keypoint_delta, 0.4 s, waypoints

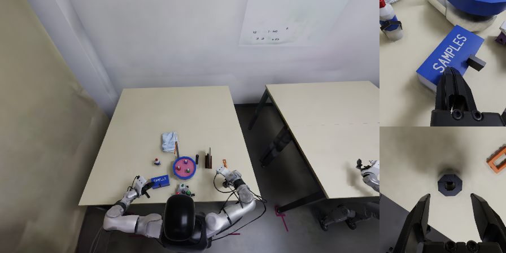R 232 1026 319, -10 99 6, 70 2 72, 50. L -251 1000 317, 63 50 60, 69 -1 -72, 0. Camera 1072, -1 79 62, 100 2 0

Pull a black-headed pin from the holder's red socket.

R521494462457485530452495517 L490479491502498500502498500
